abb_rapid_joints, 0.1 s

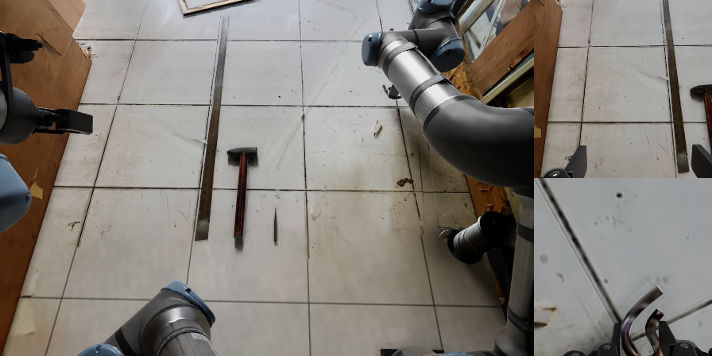R joints -85 -139 -62 -69 90 -59, 797 -361 50, 0 1 -100, 90 -44 0, 35. L joints -44 -52 -111 -85 71 41, 369 363 430, 47 2 -88, 1 -100 -2, 88. Camera 41 18 892, 46 1 -89, 2 -100 -1
T_ROB_R: MoveAbsJ [-84.7,-139.2,-61.7,-69.2,90.1,-59.0], vmax, fine, tool0;
T_ROB_R: g_MoveTo 35.3;
T_ROB_L: MoveAbsJ [-44.4,-52.2,-110.9,-85.5,70.8,41.4], vmax, fine, tool0;
T_ROB_L: g_MoveTo 87.6;

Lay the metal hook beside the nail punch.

T_ROB_R: MoveAbsJ [-80.6,-135.1,-68.4,-66.6,90.1,-66.0], vmax, fine, tool0;
T_ROB_R: g_MoveTo 0.1;
T_ROB_L: g_MoveTo 87.2;
